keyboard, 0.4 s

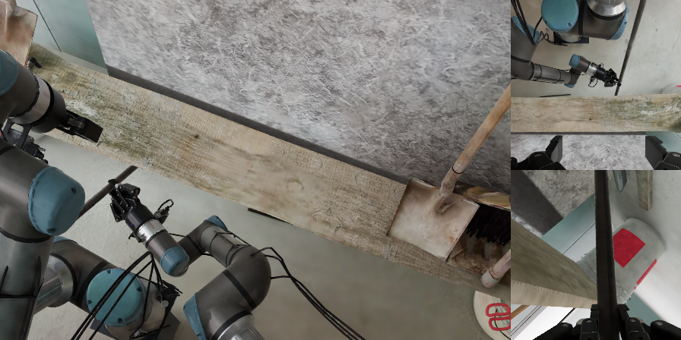R -419 1683 583, -66 7 75, -48 72 -49, 23. L -321 966 444, 7 98 20, -93 -1 38, 87. Camera 1994, 0 94 35, 100 0 0

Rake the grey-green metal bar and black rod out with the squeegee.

R> a15 r42 s20 k10 q1 j4 x23
